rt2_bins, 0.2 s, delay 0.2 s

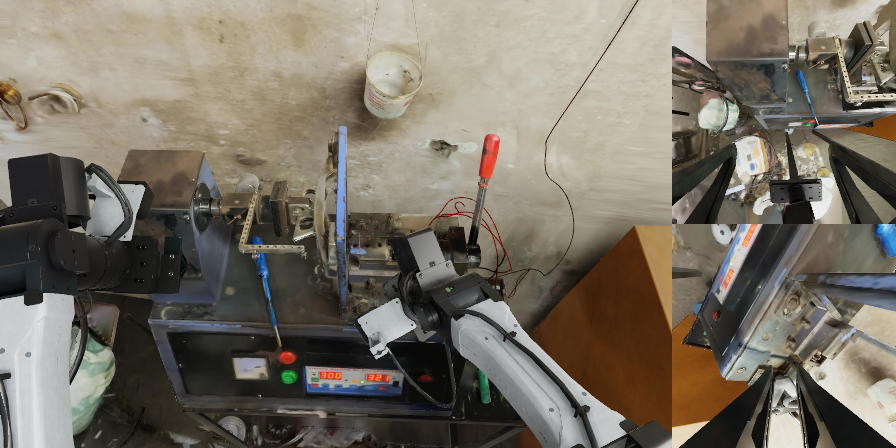R 313 -91 117, 40 14 -90, 70 58 40, 26. L 272 275 309, 45 -1 -89, -1 -100 1, 98. Camera -5 -10 861, 53 5 -85, 5 -100 -3

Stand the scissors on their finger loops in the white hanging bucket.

0 143 126 143 149 122 114 255 128 128 128 128 128 128 0
